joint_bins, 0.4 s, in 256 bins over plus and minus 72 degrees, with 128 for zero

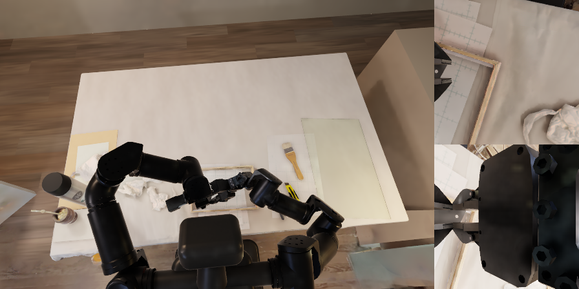R joints -21 -42 47 -128 -9 38 61, 280 6 87, -21 74 -64, 96 27 0, 16. L joints 72 164 60 -116 -49 -55 -33, 271 39 89, 0 0 -100, 96 28 0, 16. Camera 63 -27 1184, 40 -2 -92, -8 -100 -1

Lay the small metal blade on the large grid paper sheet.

128 128 128 129 128 128 128 0 128 128 128 128 128 128 128 83
